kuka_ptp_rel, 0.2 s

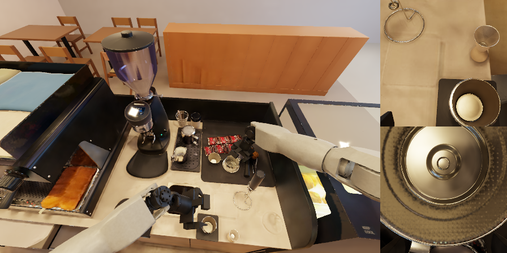R joints -59 -36 91 60 7 15 63, 621 -214 29, -14 18 -97, 79 61 0, 65. L joints 3 46 -43 -121 1 28 50, 311 12 159, -4 -73 -68, -100 6 -1, 87. Torso joints -41. Base. Camera 157 62 822, 67 0 -75, 0 -100 0

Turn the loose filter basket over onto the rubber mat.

R: PTP_REL {A1 0.78, A2 0.08, A3 -0.55, A4 -0.38, A5 -0.83, A6 -3.72, A7 -1.22}
R: GRIP(66.0)
L: PTP_REL {A1 0.60, A2 0.18, A3 2.64, A4 4.08, A5 4.94, A6 -9.88, A7 3.17}
L: GRIP(88.0)
